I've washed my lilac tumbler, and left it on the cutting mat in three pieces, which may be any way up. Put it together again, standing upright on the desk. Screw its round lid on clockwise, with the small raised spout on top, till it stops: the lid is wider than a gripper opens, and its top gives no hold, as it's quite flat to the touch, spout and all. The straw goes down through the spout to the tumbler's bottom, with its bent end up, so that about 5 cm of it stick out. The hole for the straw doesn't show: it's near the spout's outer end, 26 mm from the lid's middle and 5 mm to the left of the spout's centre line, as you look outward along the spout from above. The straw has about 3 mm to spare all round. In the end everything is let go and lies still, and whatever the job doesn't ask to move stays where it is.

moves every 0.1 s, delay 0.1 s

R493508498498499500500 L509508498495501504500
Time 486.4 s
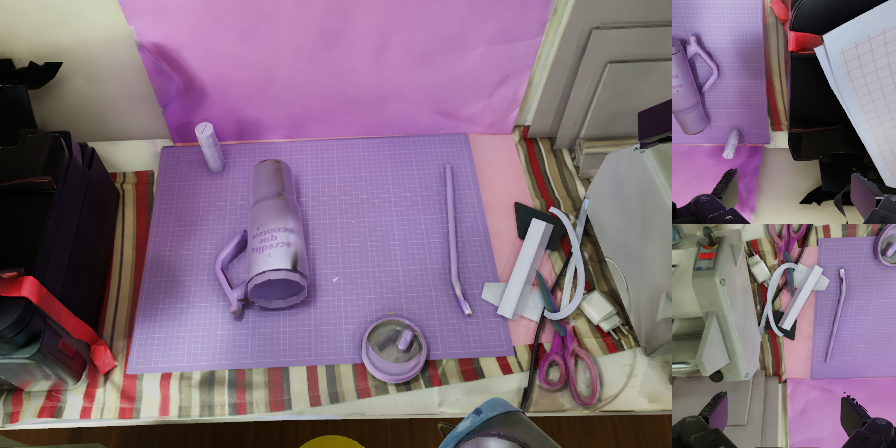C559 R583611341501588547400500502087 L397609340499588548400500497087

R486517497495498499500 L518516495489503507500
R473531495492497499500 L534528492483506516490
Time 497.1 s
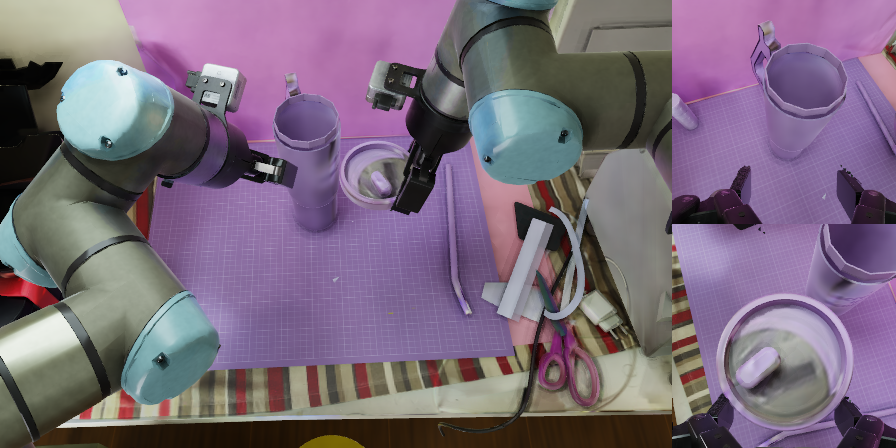C559 R515646356480598506530500595080 L470649359525584548593493465072

R461481533500518500490 L506553511518506495500
R468496516500509500490 L508550514515505496506
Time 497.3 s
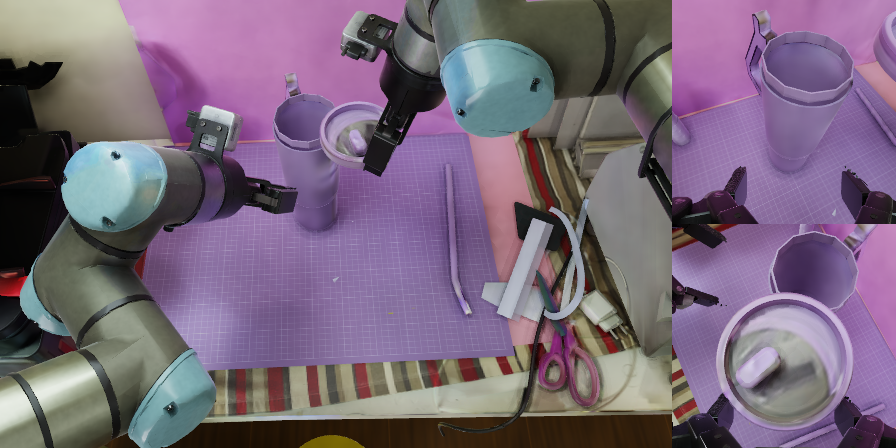C559 R508641364481598509544500590080 L471658361530576557592494460077

R475503508500504500490 L508548512514505496500
R488506500 L508545512513504496505
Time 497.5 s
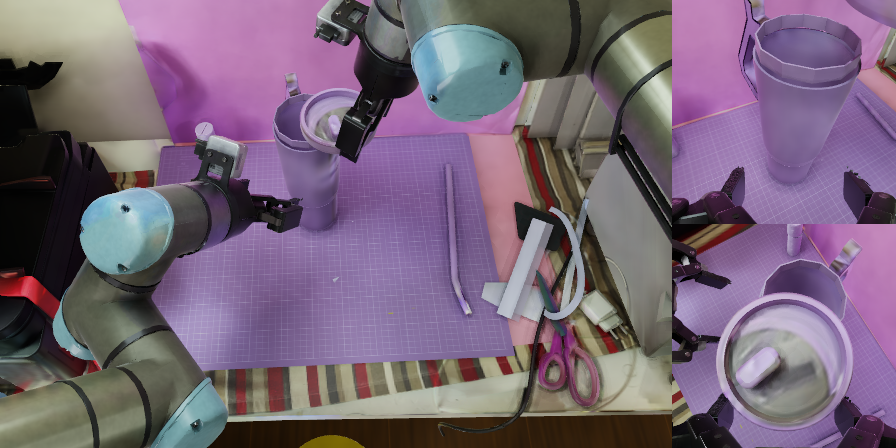C559 R503640367482598510549500587080 L472667363534570563590495457080

R494503500 L508545512513504496500
L507543512512504497505
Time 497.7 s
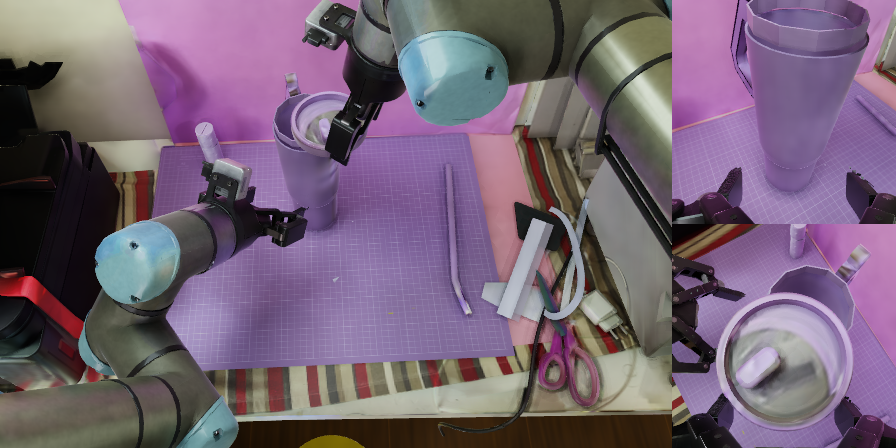C559 R500641367482598510549501587080 L473673365537565567589496455082

L507542511511504497500
L505533509509503498500
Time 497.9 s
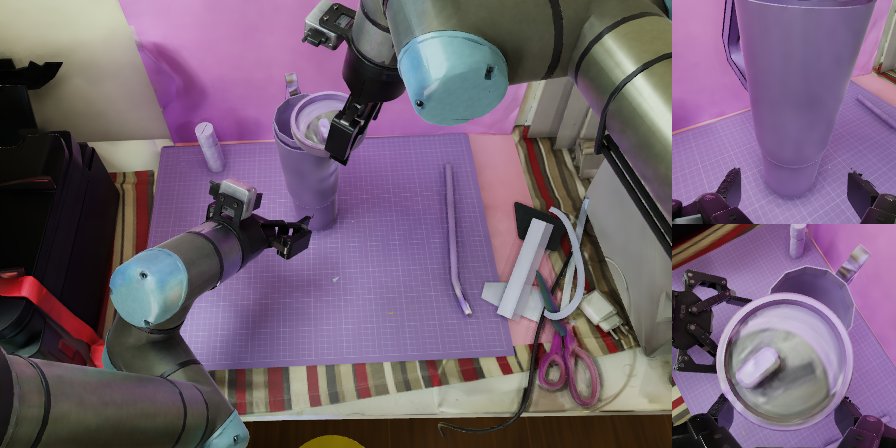C559 R500641367482598510549501587080 L475681367540558571588498452083

L505527507507502498500
L503513504504501499500
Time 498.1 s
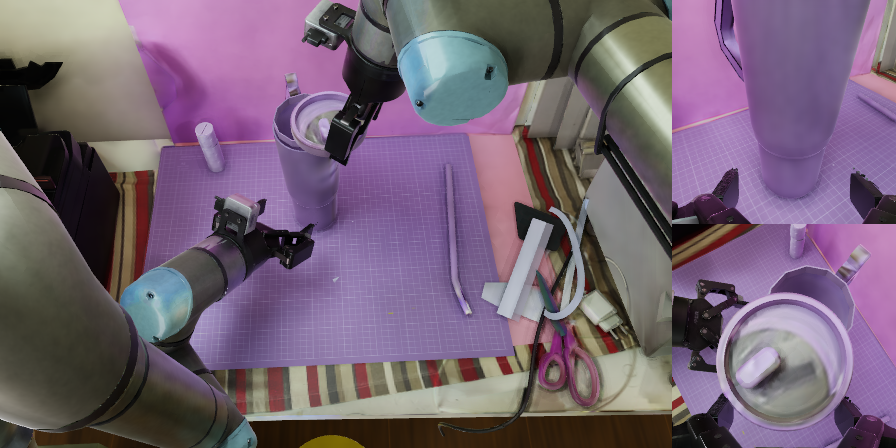C559 R500641367482598510549501587080 L476689369543552574587499450086

L501506501
hold
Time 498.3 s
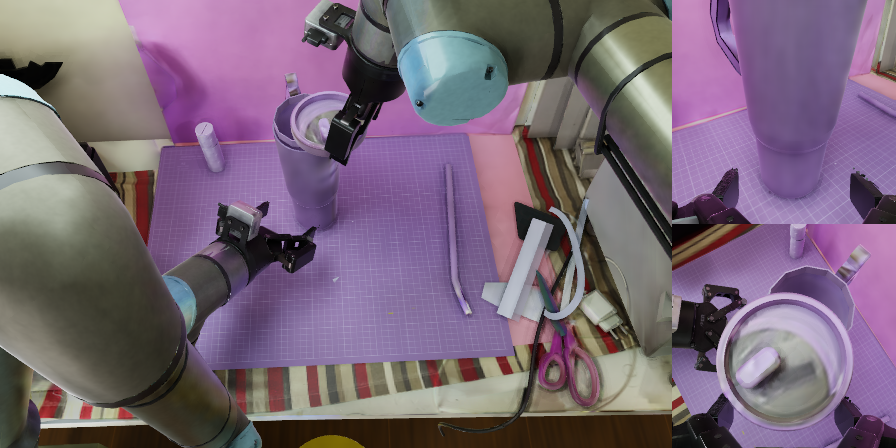C559 R500641367482598510549501587080 L477691370544550575586500450086

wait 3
R495501506 L505505508
R491502513 L510511516
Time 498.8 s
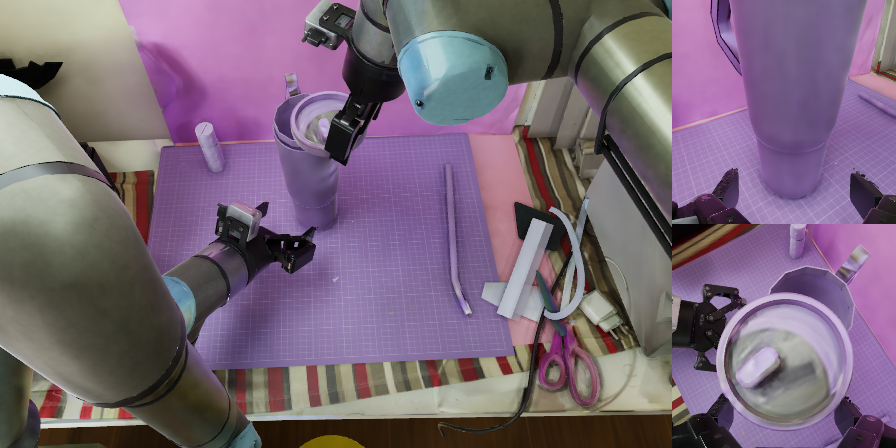C559 R500641368482598510549501587080 L476691370544550575586500450086

R482503525 L514516523
R478504531500499500490 L513516522
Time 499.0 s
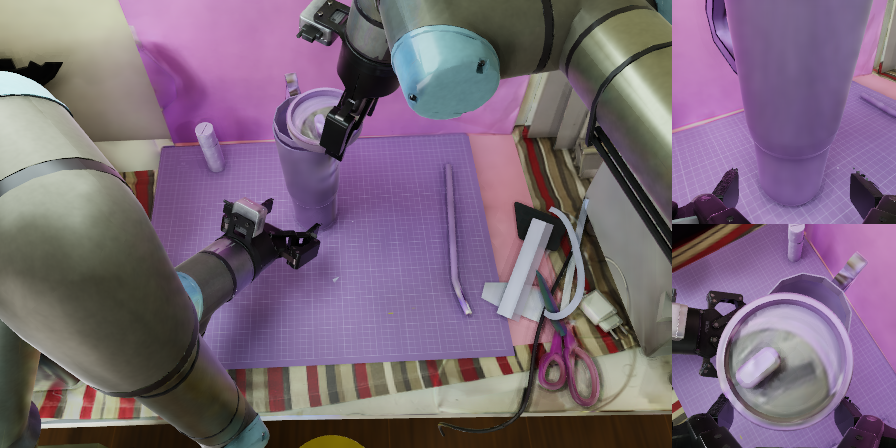C559 R498642370482598510549500587080 L479693374544550575586500450086

R480510528 L513516522
R486516520 L512516522
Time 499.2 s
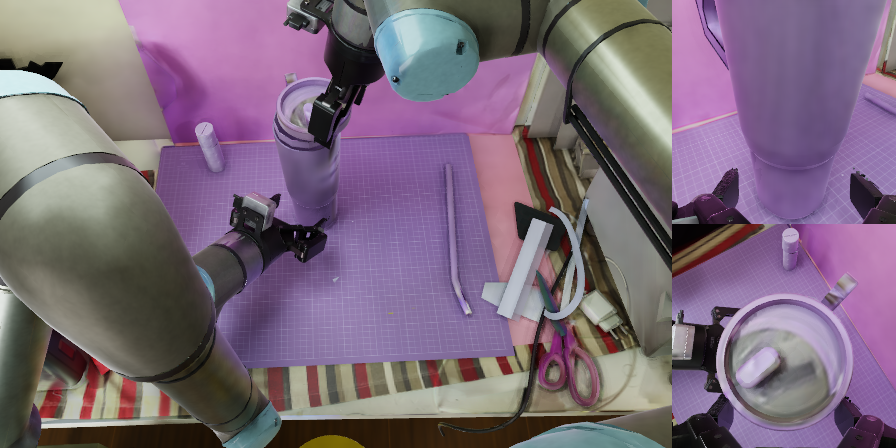C559 R494642376482598510548500587080 L481696378544550575586500450086

R494520509 L511516521
R497521504 L510515519
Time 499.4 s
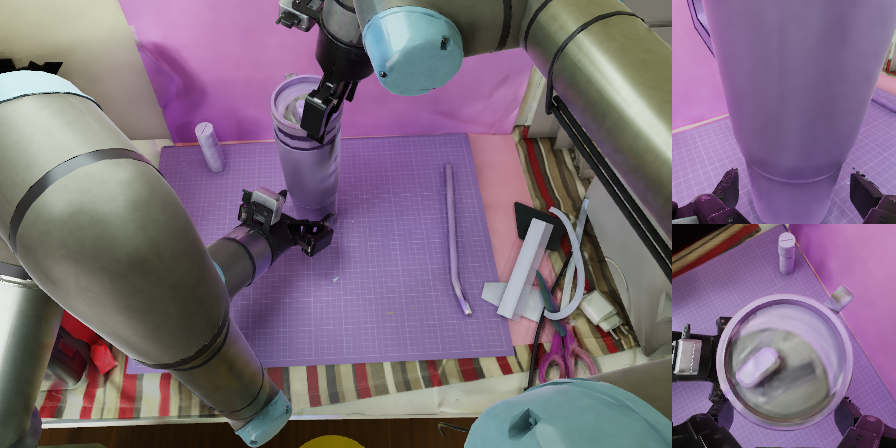C559 R492645380482598510548500588080 L483698381544550575586500450086

R500520499 L506510511500500500474
R500519499 L503505504500500500474
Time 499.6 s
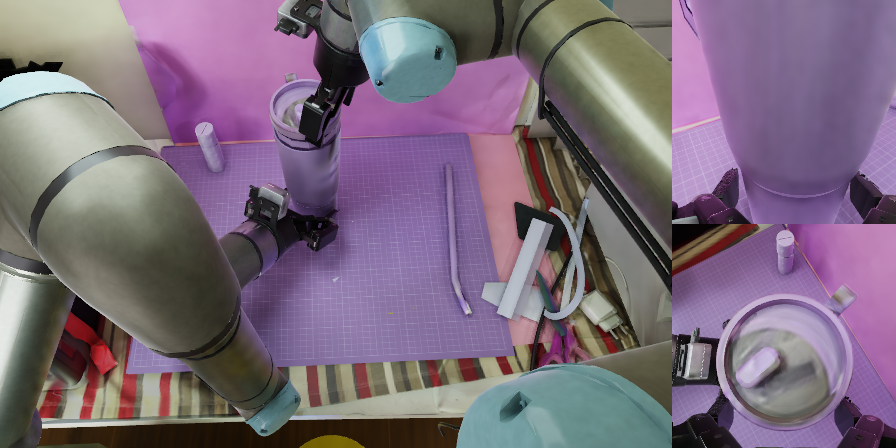C559 R492649380481598510548500588080 L485701385544550575586500450086

R500512499 L500501499500500500475
R500506499 L500501500500500500483
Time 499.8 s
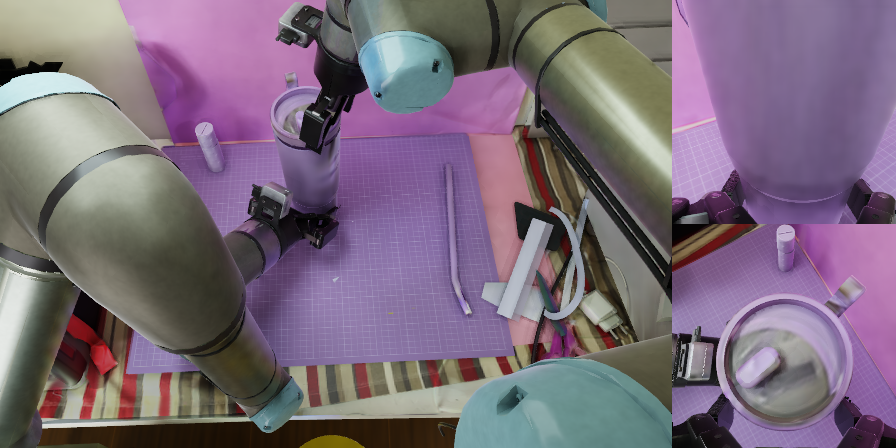C559 R492652380482598510548500588080 L486701385544550575586500450078

L500501500500500500483
L500501500500500500483
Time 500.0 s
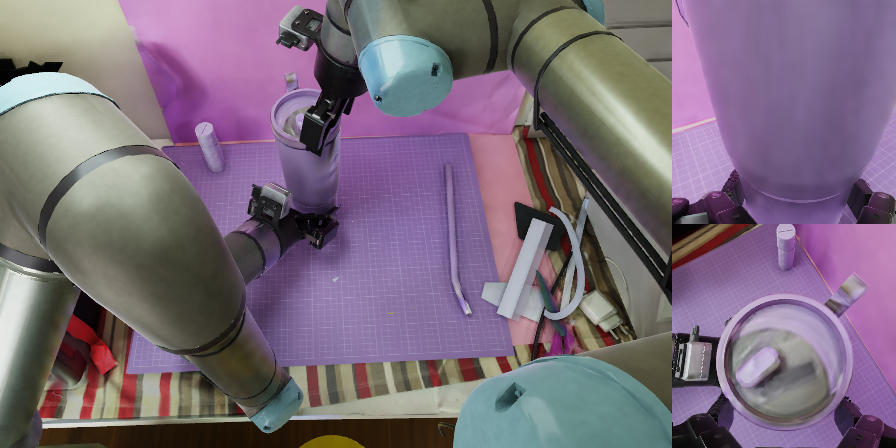C559 R492652380482598510548500588080 L486701385544550575586500450078

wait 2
R500500500500500500514
R500500500500500500508
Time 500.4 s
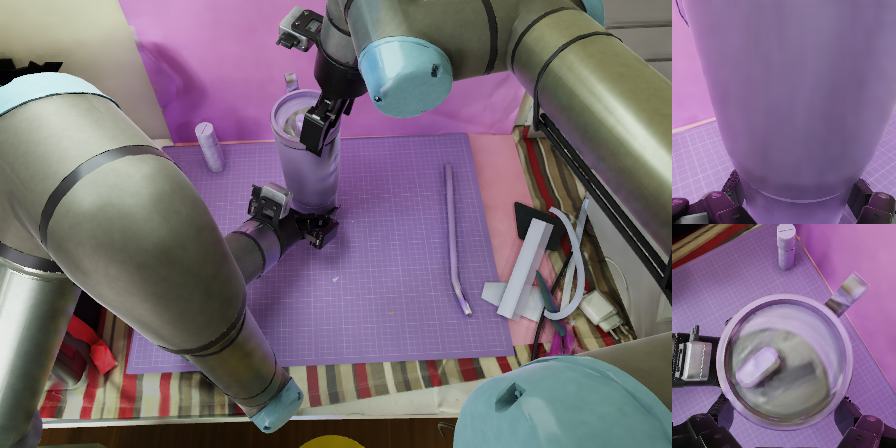C559 R492653380482598510548500588080 L486701385544550575586500450078

R499500500500501500508
R498500500500502500500
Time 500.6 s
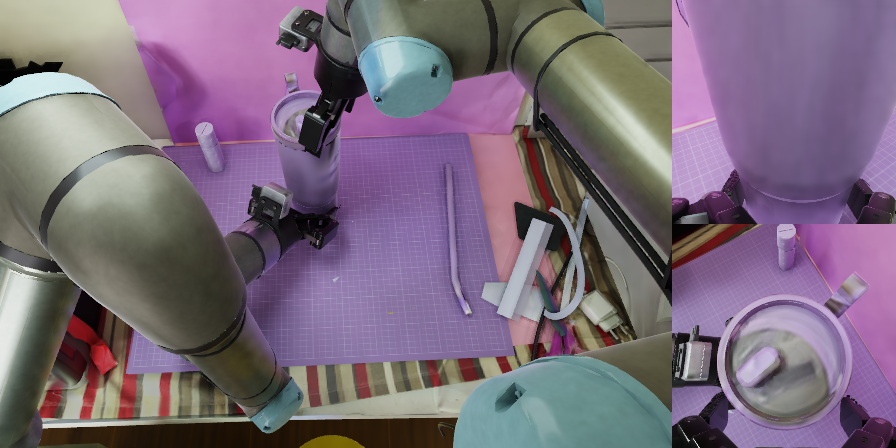C559 R492653380482598510548500588087 L486701385544550575586500450078

R498500500500502500486
R499501500500501500486
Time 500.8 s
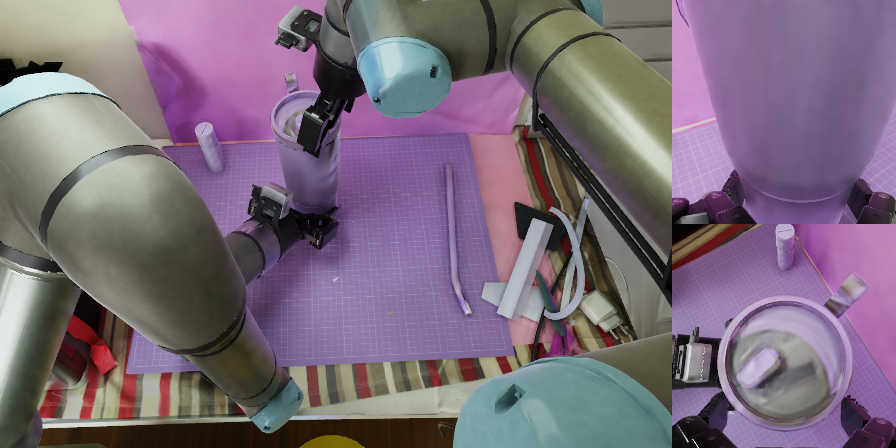C559 R491653380482598510549500587087 L486701385544550575586500450078

R500501500500500500487
R500500500500500500493
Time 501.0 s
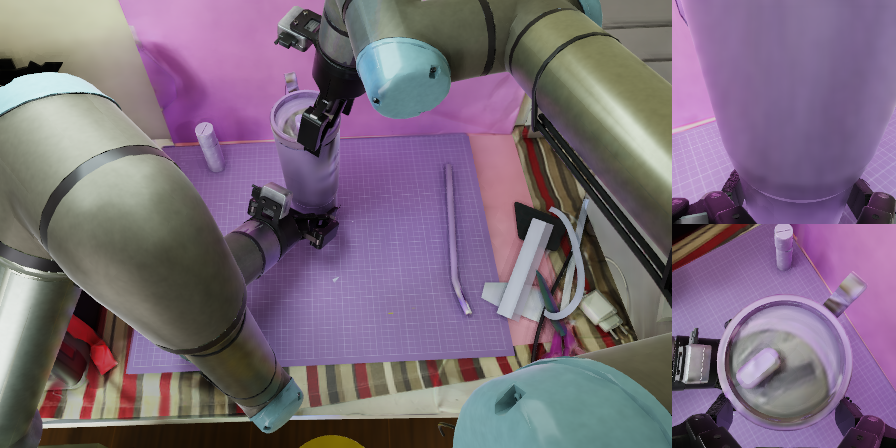C559 R491653380482598510550500587081 L486701385544550575586500450078

R498500497500510500493
R496499495500521500493
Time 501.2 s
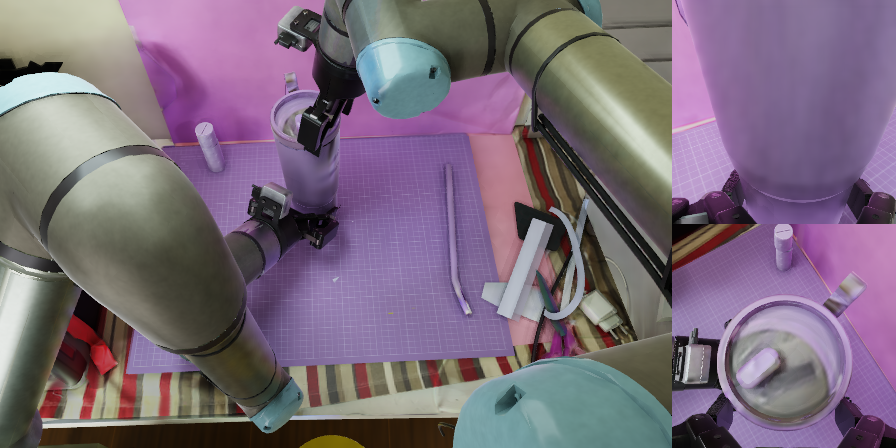C559 R491653380482598510550500587081 L486701385544550575586500450078

R492500491500539500490
R489499490500550500490
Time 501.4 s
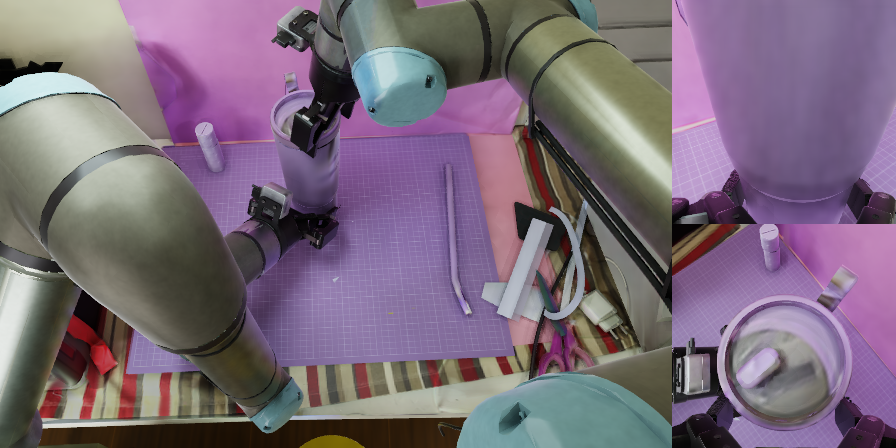C559 R490653379484598513564500577080 L486701385544549575586500450078

R486500491500558500490
R485500493500559500490
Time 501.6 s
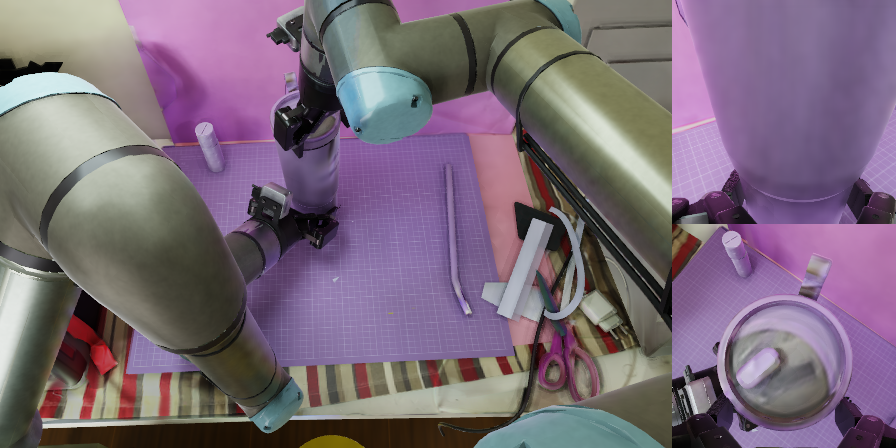C559 R488653377489598517585500553080 L486701385544549575586500450078

R485500497500555500490
R485499499500551500490
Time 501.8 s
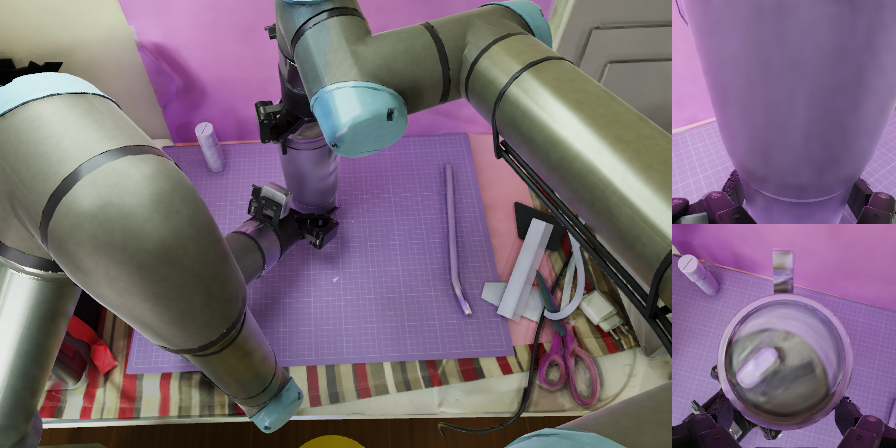C559 R485653376496598520598500518080 L486701385544549575586500450078

R487499502500543500490
R489500503500539500490
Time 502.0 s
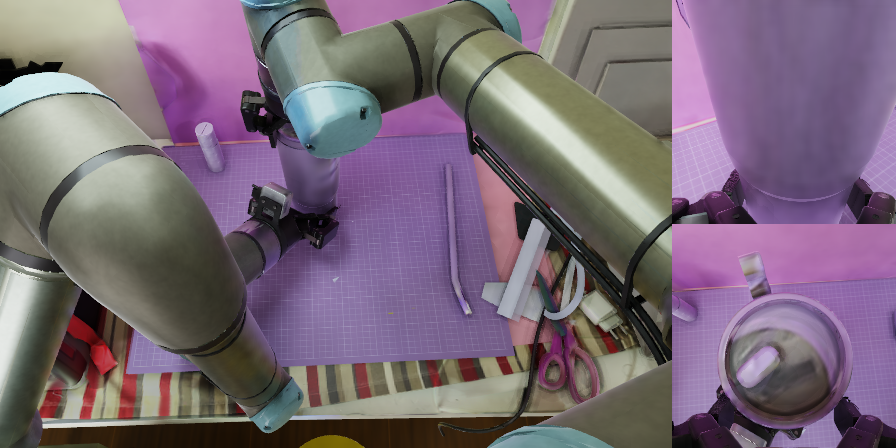C559 R483653376502598520599500487079 L486701385544549575586500450078

R492500504500531500490
R493500504500527500490
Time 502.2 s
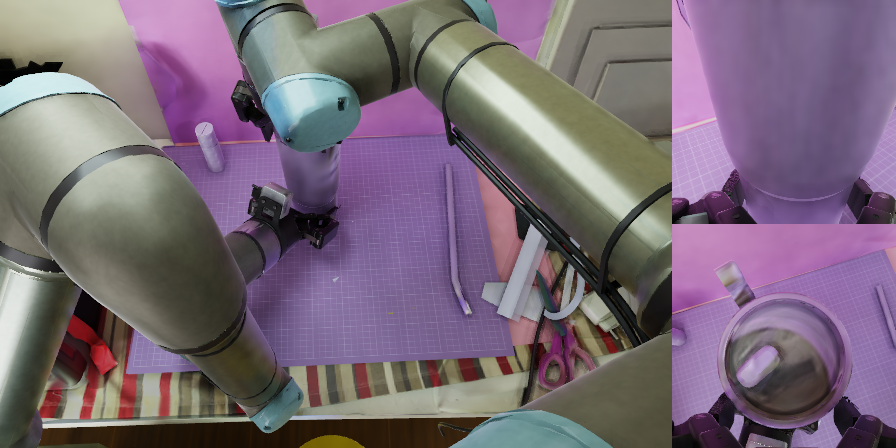C559 R481653376507598519594500465078 L486701385544549575586500450078

R497500503500515499514
R499500502500507499510
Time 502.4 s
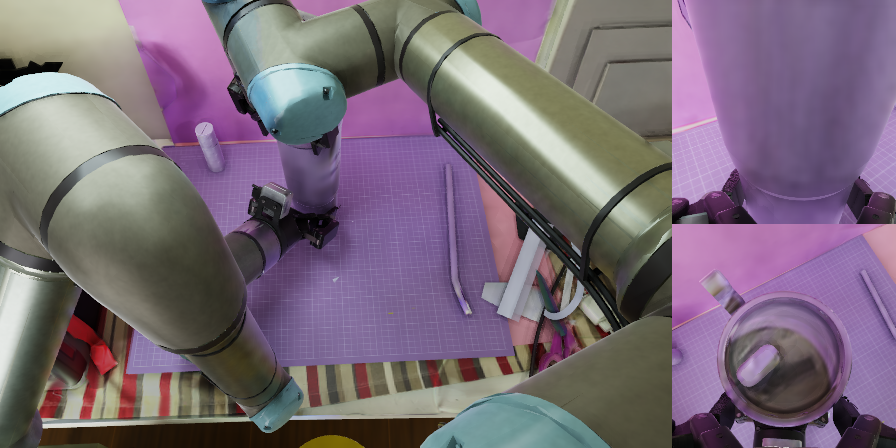C559 R480652377510598518587500451077 L486701385544549575586500450078

R501500501500500500512
R499499500
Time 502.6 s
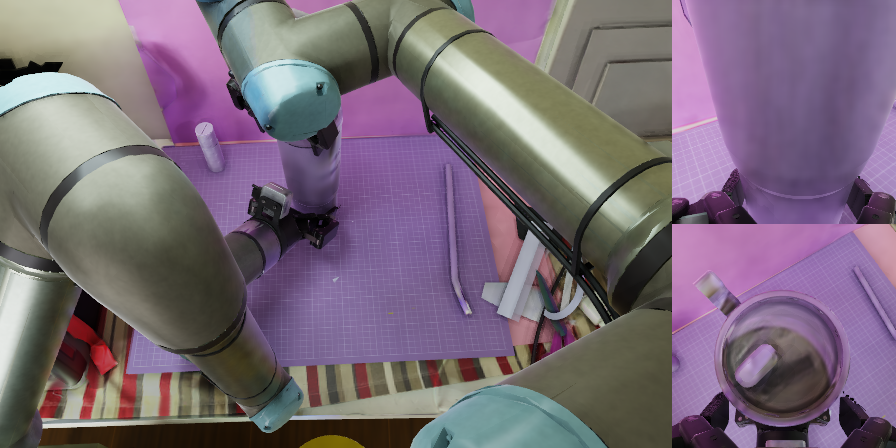C559 R480653377511598517586499448087 L486701385544550575586500450078

hold
hold
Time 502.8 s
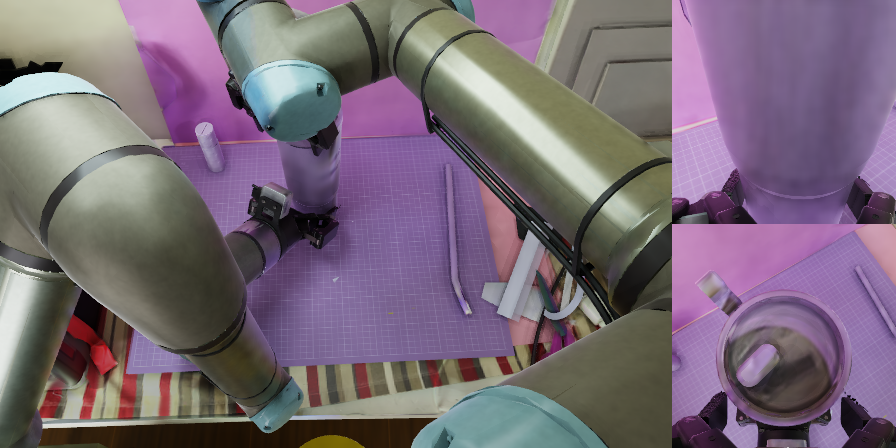C559 R480653377511598518586500449088 L486701385544550575586500450078

hold
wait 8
R500490500 L500501500499500500514
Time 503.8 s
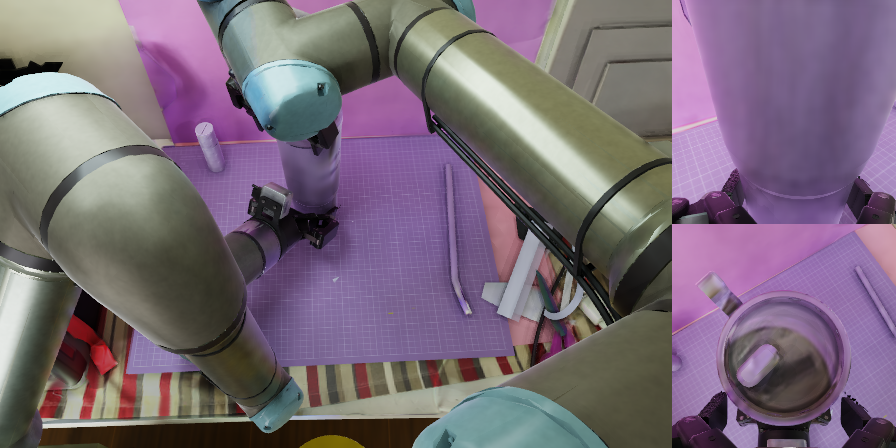C559 R480652377510598518586500449088 L486701385544550575586500450078

R500480499 L500501500499500500509
R509467493499498500500 L496496492499500501509
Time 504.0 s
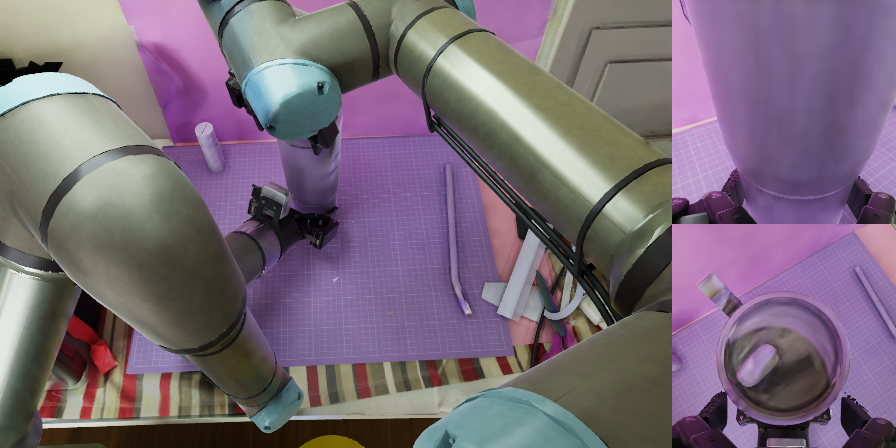C559 R480651377511598518586500449088 L486702385544550575586500450080

R519462487498496500500 L491487485501500500505
R542473475497492501495 L482476468
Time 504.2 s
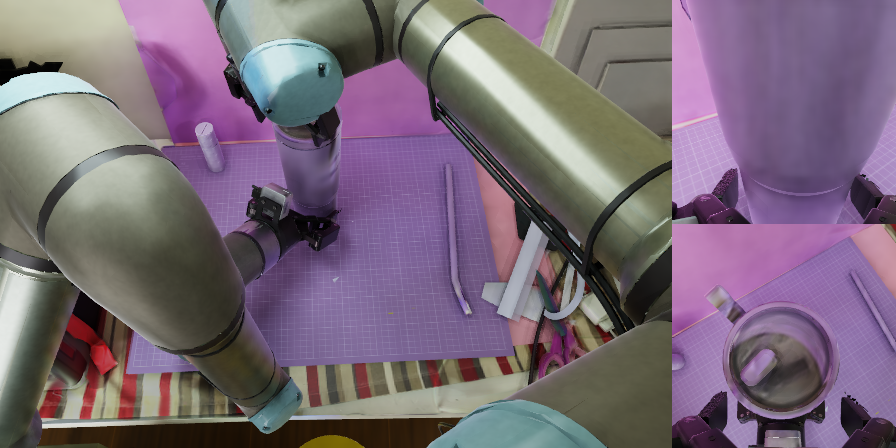C559 R481645375510598517586500450088 L485701384543551574586500450087

R557488468496490502495 L477469459
R569500462494488502493 L473455455
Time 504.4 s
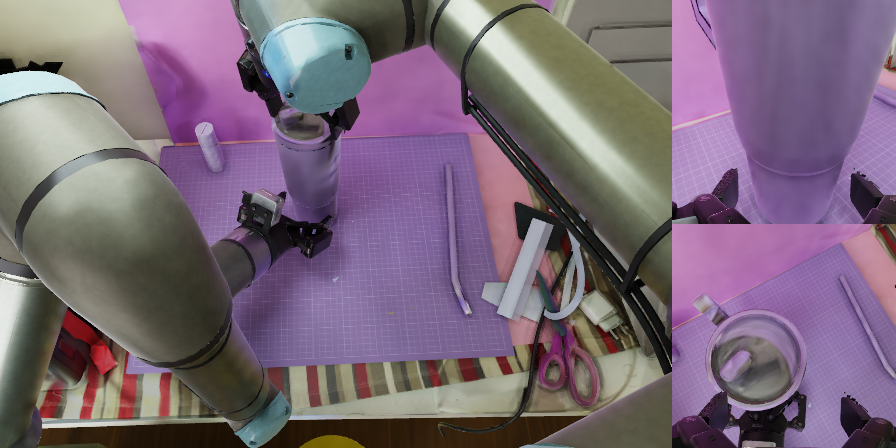C559 R489640371509598516589499454085 L481697378543551575586500450087

R568500463494488502500 L474445461
R568500462494487502494 L477437472
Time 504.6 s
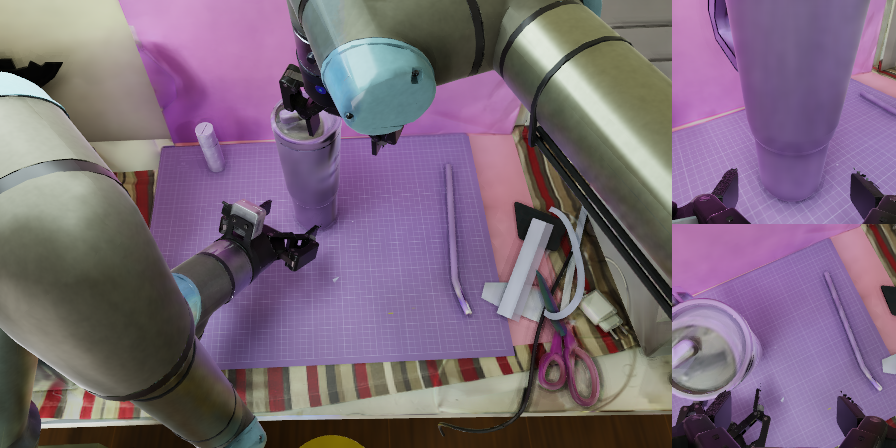C559 R501640364506599513592499461082 L476690370543551575586500450087

R568500461494487502500 L481436481
R568505462494486502492 L484436488
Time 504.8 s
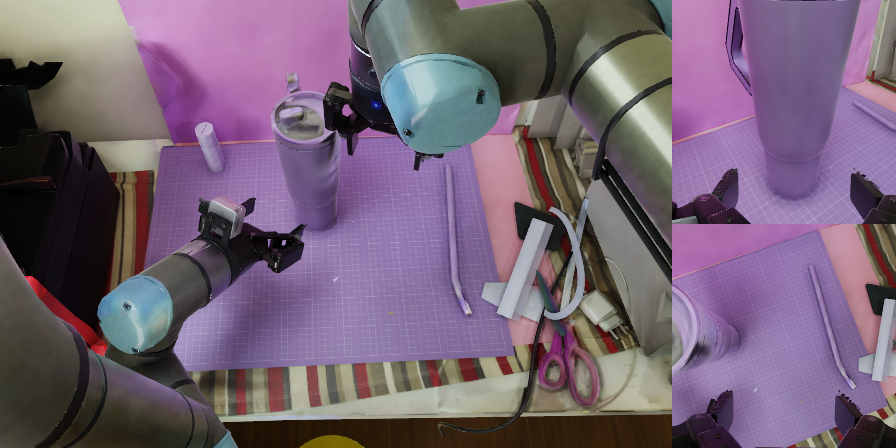C559 R513640357504599509595499469078 L472679365543551575586500450087

R568510462494485501495 L484437488
R562527465495483501487 L484439490499502503500
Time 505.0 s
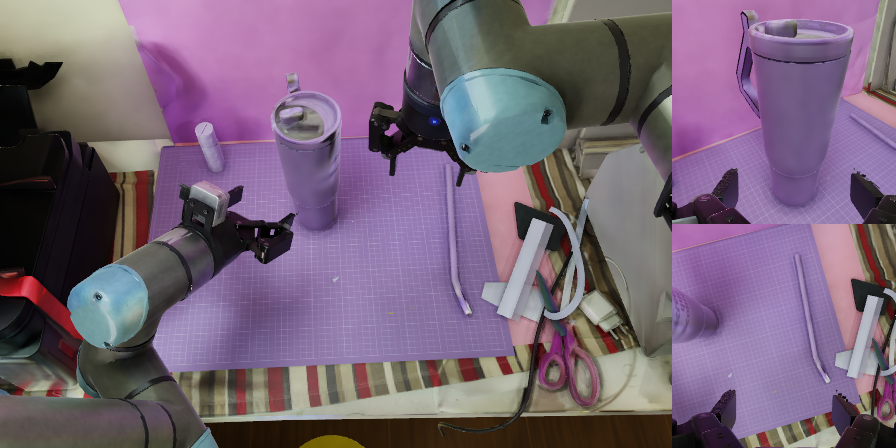C559 R526641350502600506597499477074 L469668363543551575586500450087

R556539468495481501491 L484439492498503506500
R539559478496480501482 L486443498495506511500
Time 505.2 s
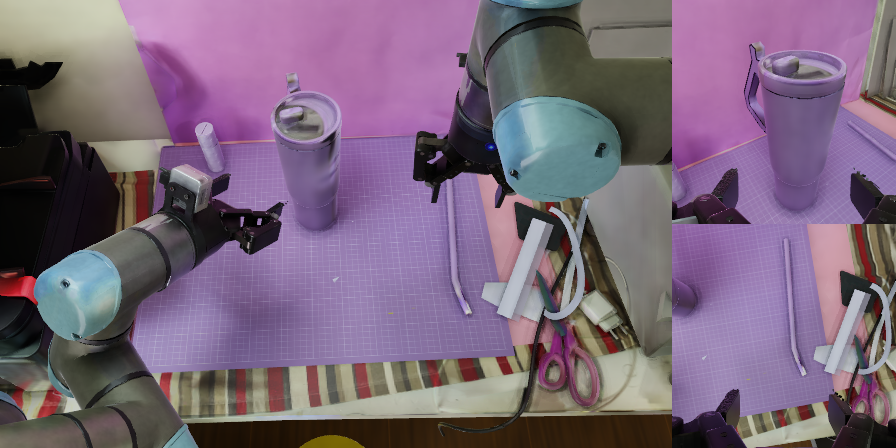C559 R537646343501600503599499488067 L466658361543552574586502448087

R527567486497479501490 L488447501493508514500
R511576494499480500482 L491456508489513519500
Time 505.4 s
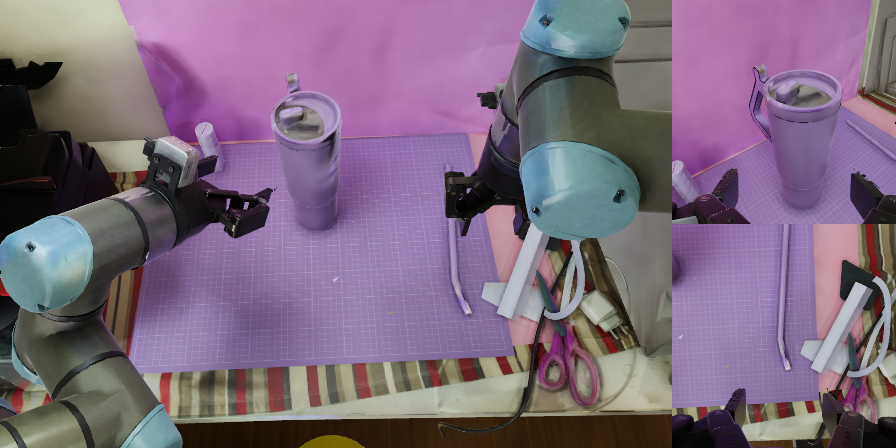C559 R543653340500600501600500497063 L464650360542556571584505447087

R505578497499481500491 L492462511487515522500
R500572499500484500485 L495471518483519524500
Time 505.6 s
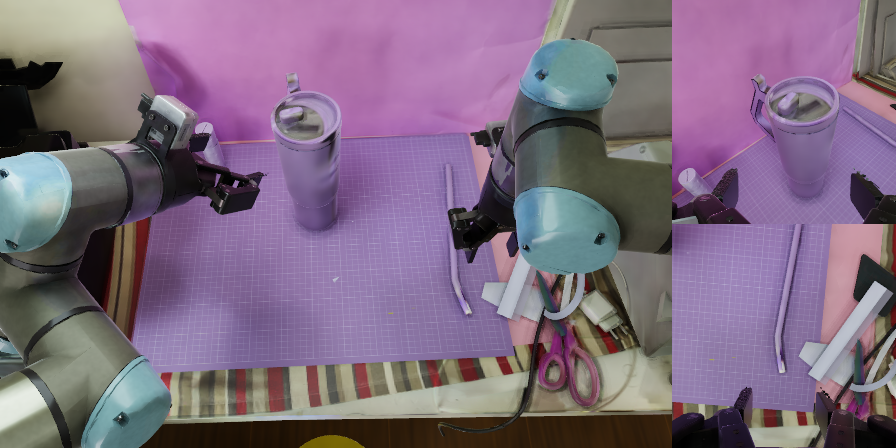C559 R546670338500600500599500513049 L462640362539568562577512438087

R499564499499485500493 L497477521480521524500
R500545499500489500491 L499481523477523519500
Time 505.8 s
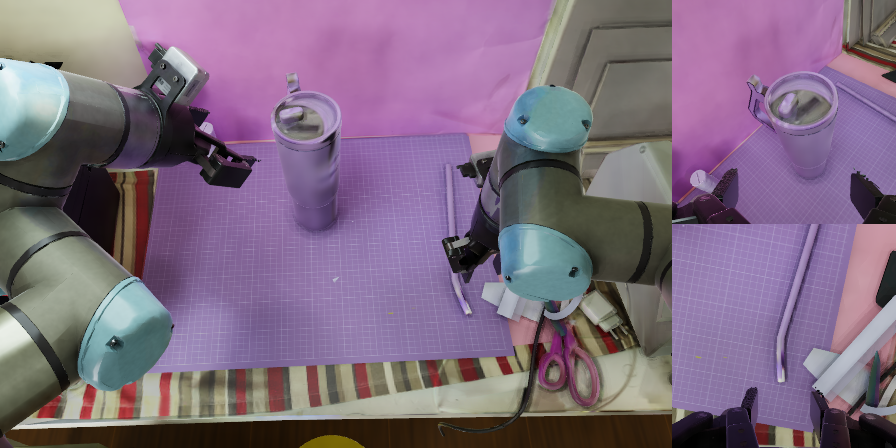C559 R546683338500600500597500523041 L462635365534580550567516428087

R500533499500492500500 L499482522476522514500
R500515500500497500500 L499486517480517507500
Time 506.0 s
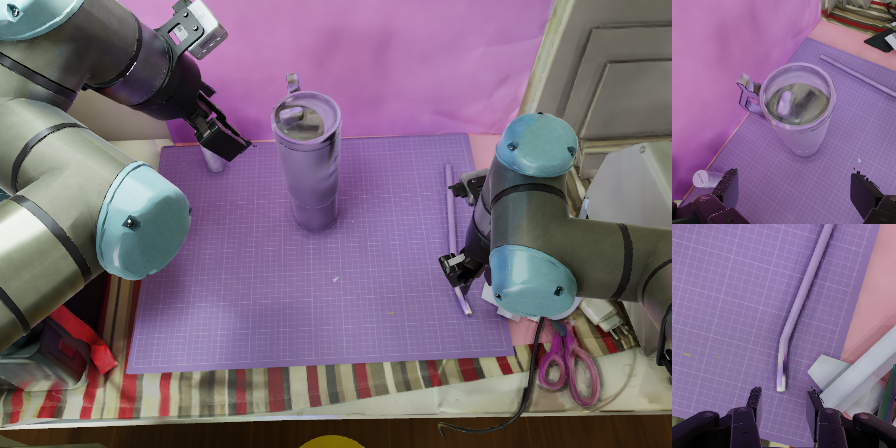C559 R546691338500600500595500530037 L462632369530590532554512417087

R500507500 L499490513485512504500
L499496506493505501500
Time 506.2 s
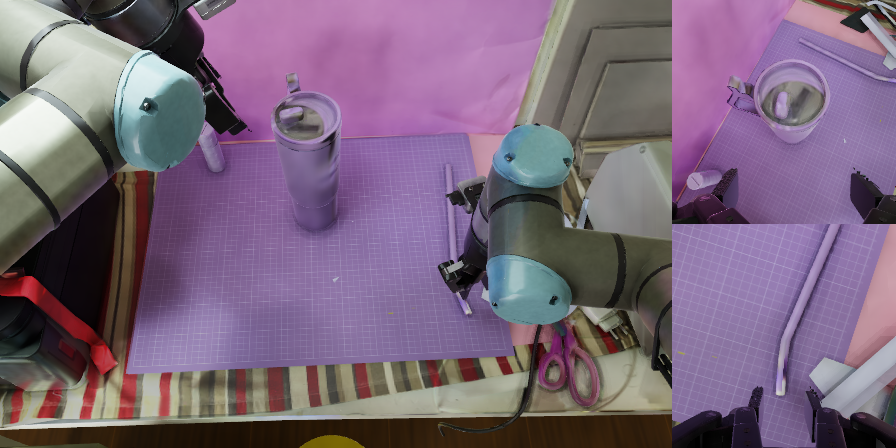C559 R546694338500600500595500532035 L462630372528594517545503411087

L500497504498502501500
hold
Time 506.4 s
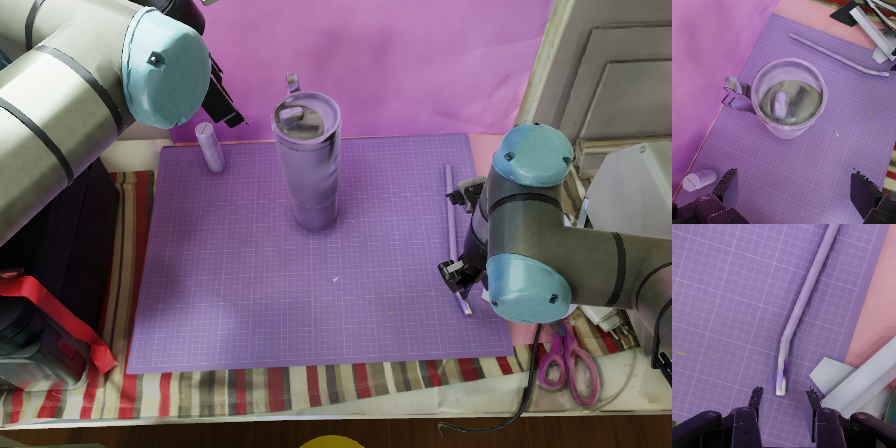C559 R546694338500600500595500531035 L461629373528595512542499409087

L500498500
L500498500
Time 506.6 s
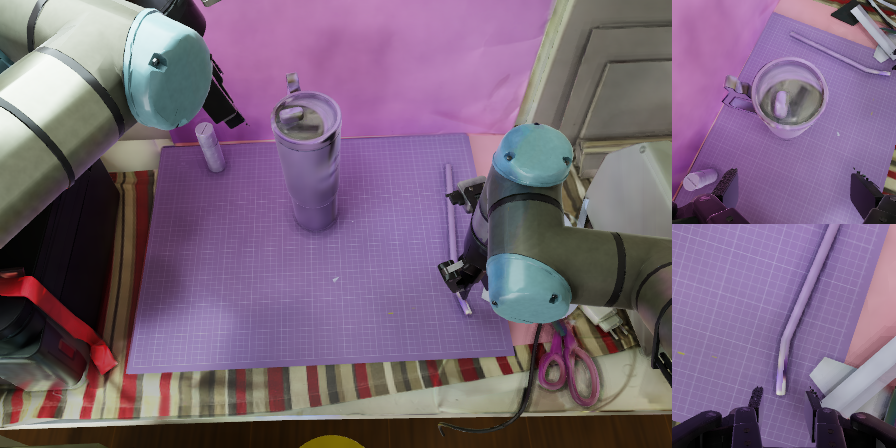C559 R546694338500600500595500531035 L461629373527595513542500409087

L500498500
hold
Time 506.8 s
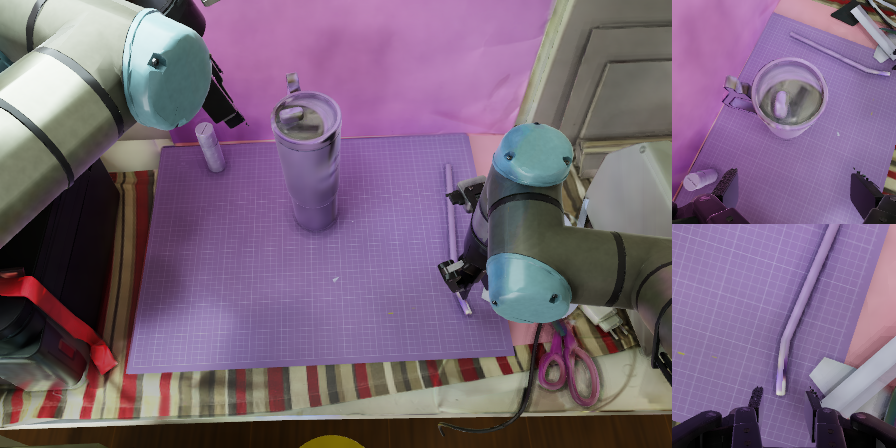C559 R546694338500600500595500531035 L461629373528595513542500409087

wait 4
R500510499500500500492
R500519499500499500492
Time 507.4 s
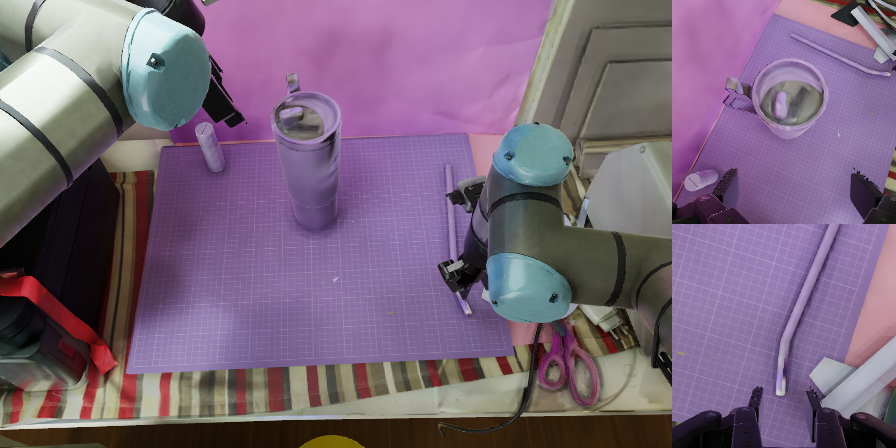C559 R546694338500600500595500531035 L461629373528595513542500409087

R500533498500499500488
R500538498500499500495
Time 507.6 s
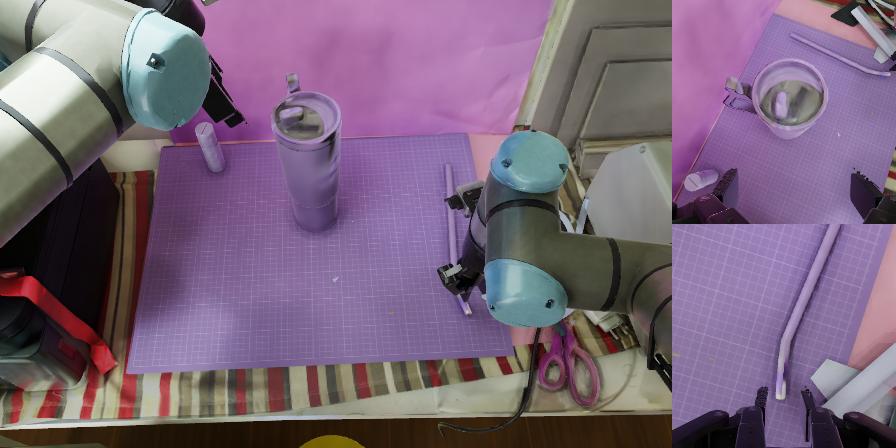C559 R546698338500600500595500532027 L461629373528595513542500409087

R500535498500500500495
R500527499
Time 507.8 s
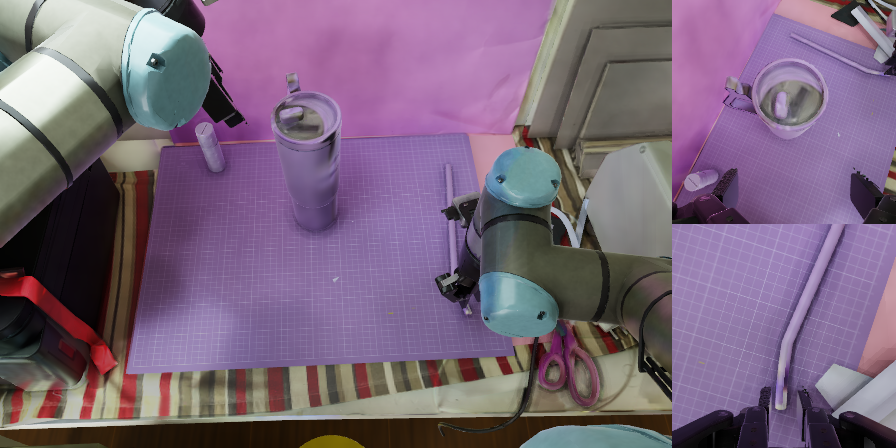C559 R546705338500600500595500532023 L461629373528595513542500409087

R500514499500500500478
R500507499499500500478
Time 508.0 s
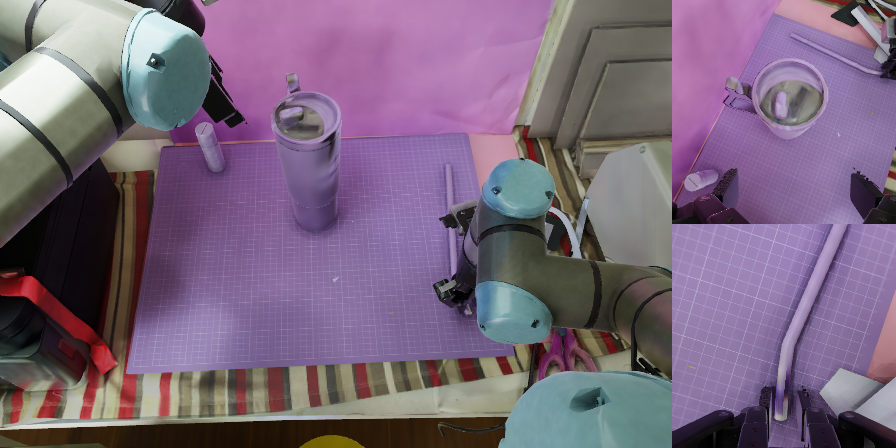C559 R546709338500600500595500532021 L461629373528595513542500409087

R500501499500500500480
R500501499500500500491
